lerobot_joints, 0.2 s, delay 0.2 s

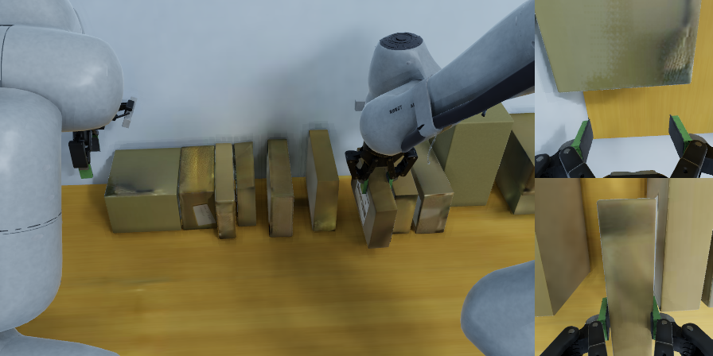R joints -50 16 60 -132 -28 143 30, 539 -219 134, 11 -3 -99, 0 -100 2, 44. L joints -11 26 19 -105 -10 129 103, 638 373 137, 0 0 -100, -100 0 0, 88. Camera -330 53 892, 77 -4 -64, -6 -100 0
{"right_j1.pos": -50.3, "right_j2.pos": 16.4, "right_j3.pos": 59.8, "right_j4.pos": -131.9, "right_j5.pos": -27.7, "right_j6.pos": 142.9, "right_j7.pos": 30.3, "right_grip.pos": 50, "left_j1.pos": -11.3, "left_j2.pos": 26.1, "left_j3.pos": 19.1, "left_j4.pos": -105.0, "left_j5.pos": -10.1, "left_j6.pos": 129.1, "left_j7.pos": 103.4, "left_grip.pos": 100}

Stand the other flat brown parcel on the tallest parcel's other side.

{"right_j1.pos": -39.7, "right_j2.pos": 28.4, "right_j3.pos": 50.5, "right_j4.pos": -119.4, "right_j5.pos": -34.4, "right_j6.pos": 137.6, "right_j7.pos": 32.8, "right_grip.pos": 4, "left_j1.pos": -11.3, "left_j2.pos": 26.1, "left_j3.pos": 19.1, "left_j4.pos": -105.0, "left_j5.pos": -10.1, "left_j6.pos": 129.1, "left_j7.pos": 103.4, "left_grip.pos": 100}
